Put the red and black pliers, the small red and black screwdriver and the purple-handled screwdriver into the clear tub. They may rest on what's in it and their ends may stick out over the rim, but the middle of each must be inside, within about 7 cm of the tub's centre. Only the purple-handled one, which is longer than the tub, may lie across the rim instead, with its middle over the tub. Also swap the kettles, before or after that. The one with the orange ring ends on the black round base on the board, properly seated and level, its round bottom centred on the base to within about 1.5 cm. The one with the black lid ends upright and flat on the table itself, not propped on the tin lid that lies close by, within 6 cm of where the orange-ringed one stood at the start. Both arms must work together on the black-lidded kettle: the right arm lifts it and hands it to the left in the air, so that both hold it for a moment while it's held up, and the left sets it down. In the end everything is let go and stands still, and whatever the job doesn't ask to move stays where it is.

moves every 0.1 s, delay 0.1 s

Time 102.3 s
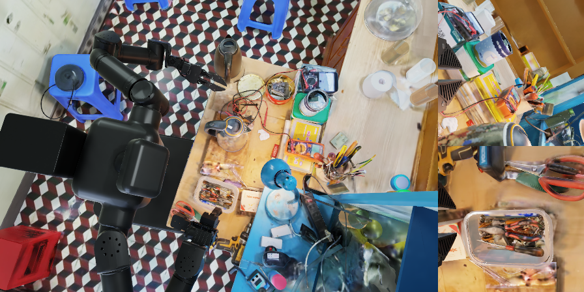C579 R492811231527595514528478594030e433736147 L505807373590521463457548423013e386750385

R478475474497502493500 L506476481506509498500
R483479478497501493500 L505480484505508498500
R491489488498501496500 L502490491503504499500
R497496497 L501496498
R501499499 L499500500
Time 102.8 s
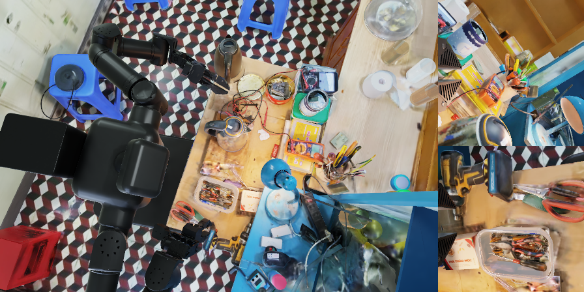C579 R485803222535593510528480594030e414730143 L507799367587521455451554431013e387745387

hold
hold
L501499498499501499500e502502501
L505499490498503498500e505508502
L510498478496505498500e509515504
L514496465494508497500e513521505
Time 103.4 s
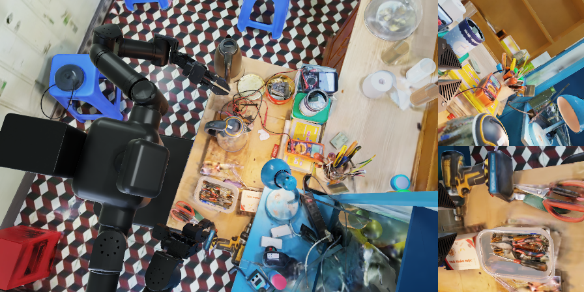C579 R485803222535593510528480594030e414730143 L508799363585519452450553432013e390749388

L517492455492512495500e520528506
L519488446491515494500e526532507
L519483440491516493500e531534507
L517478435491519492500e537534507
L513473431492522491500e544533507
